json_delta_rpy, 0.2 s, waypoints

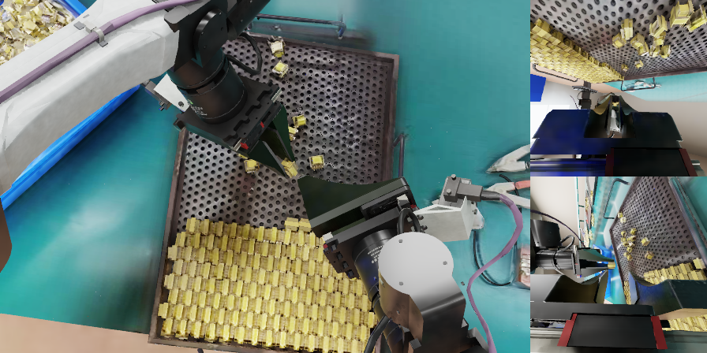R 339 6 112, 76 51 -40, -16 -45 -88, 41. L 365 60 105, -15 -44 -88, 96 -29 -2, 12. Camera 154 8 751, 28 9 -96, 31 -95 0

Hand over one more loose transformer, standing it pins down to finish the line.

{"right": {"position": {"x": 4.4, "y": -1.9, "z": -2.6}, "rotation": {"roll": 0.0, "pitch": 0.0, "yaw": -0.7}, "grip": 0.48}, "left": {"position": {"x": -8.8, "y": -11.7, "z": 1.0}, "rotation": {"roll": 0.0, "pitch": 0.0, "yaw": -1.8}, "grip": 0.00}}
